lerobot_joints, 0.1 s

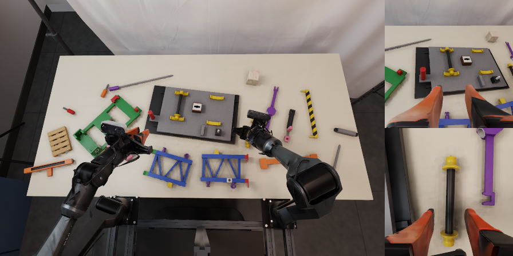R joints 27 97 -42 -31 27 69, 302 -217 54, 35 -12 -93, -28 -96 2, 41. L joints -10 49 -35 -17 29 4, 241 191 256, 72 -37 -58, -30 -93 23, 25. Camera 2 -3 980, 33 3 -94, 2 -100 -3
{"right_j1.pos": 26.9, "right_j2.pos": 97.0, "right_j3.pos": -42.0, "right_j4.pos": -30.7, "right_j5.pos": 26.5, "right_j6.pos": 68.9, "right_grip.pos": 41, "left_j1.pos": -9.8, "left_j2.pos": 49.2, "left_j3.pos": -34.9, "left_j4.pos": -17.3, "left_j5.pos": 29.4, "left_j6.pos": 4.2, "left_grip.pos": 25}

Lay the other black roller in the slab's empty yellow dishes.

{"right_j1.pos": 26.8, "right_j2.pos": 97.2, "right_j3.pos": -42.3, "right_j4.pos": -31.6, "right_j5.pos": 26.3, "right_j6.pos": 69.8, "right_grip.pos": 40, "left_j1.pos": -13.6, "left_j2.pos": 39.4, "left_j3.pos": -35.8, "left_j4.pos": 1.3, "left_j5.pos": 34.6, "left_j6.pos": -6.1, "left_grip.pos": 26}
